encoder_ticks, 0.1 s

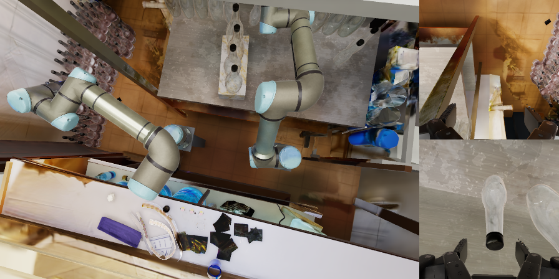R joints 101 -56 72 -141 -90 0, 806 -24 250, 55 12 -82, -21 98 0, 65. L joints 156 -108 98 -93 -118 65, 156 690 429, 49 -1 -87, 3 100 0, 88. Camera -26 -5 1282, 4 11 -99, 19 -98 -10
3200,1411,2865,446,1022,2049,65,3820,817,3165,995,710,2789,88

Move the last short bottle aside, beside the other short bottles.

3201,1456,2841,421,1020,2052,60,3820,817,3165,995,710,2789,88
